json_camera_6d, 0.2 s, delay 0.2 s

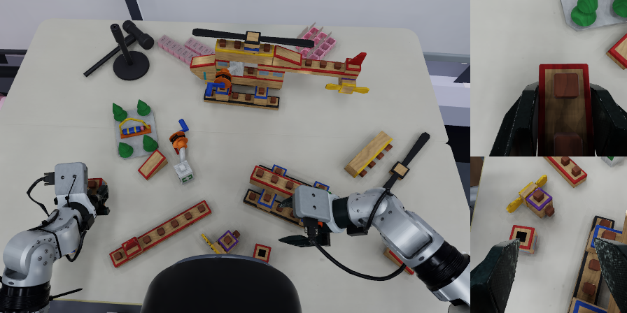R 90 120 590, -76 26 59, 6 -88 46, 60. L -286 66 666, -4 -35 94, 100 -5 3, 31. Camera 700, 0 -42 -91
{"right": {"position": [0.090, 0.120, 0.590], "rotation": [-0.644, -0.390, -0.659, 0.062, -0.884, 0.463], "gripper": 0.060}, "left": {"position": [-0.286, 0.066, 0.666], "rotation": [-0.034, -0.937, -0.347, 0.999, -0.046, 0.026], "gripper": 0.031}}

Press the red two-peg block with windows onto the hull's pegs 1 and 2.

{"right": {"position": [0.092, 0.120, 0.589], "rotation": [-0.645, -0.354, -0.677, 0.043, -0.902, 0.430], "gripper": 0.061}, "left": {"position": [-0.233, 0.060, 0.657], "rotation": [0.176, -0.918, -0.356, 0.970, 0.224, -0.099], "gripper": 0.000}}
